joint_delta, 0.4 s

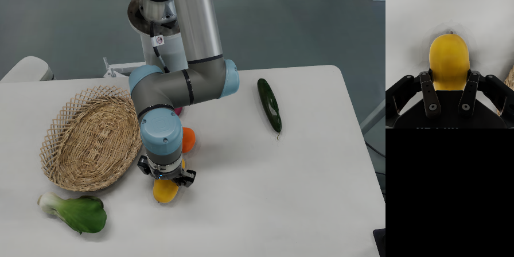R joints 130 -120 -101 -49 89 34, 552 288 15, 0 0 -100, 10 -100 0, 54. Camera 789 446 869, -42 -17 -89, -40 92 2

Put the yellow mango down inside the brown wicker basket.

R499530515455500499460
